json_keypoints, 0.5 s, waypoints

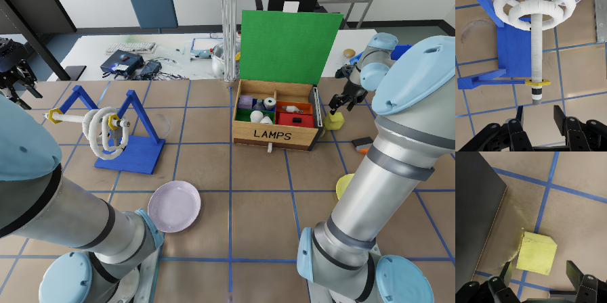R 648 -482 95, 0 1 -100, 27 -96 -1, 80. L 449 594 353, 0 0 -100, -99 14 0, 46. Camera 1 -5 750, 55 3 -83, 1 -100 -2
{"right": {"points": [648.4, -482.9, 215.1, 634.6, -434.3, 95.4, 661.7, -530.2, 94.9]}, "left": {"points": [449.4, 594.7, 472.9, 416.0, 599.1, 353.0, 481.8, 589.9, 352.7]}}

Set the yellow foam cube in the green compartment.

{"right": {"points": [647.6, -481.2, 214.8, 605.1, -453.4, 95.1, 689.1, -507.9, 94.5]}, "left": {"points": [449.6, 594.6, 472.8, 416.4, 598.9, 352.9, 481.8, 589.7, 352.7]}}
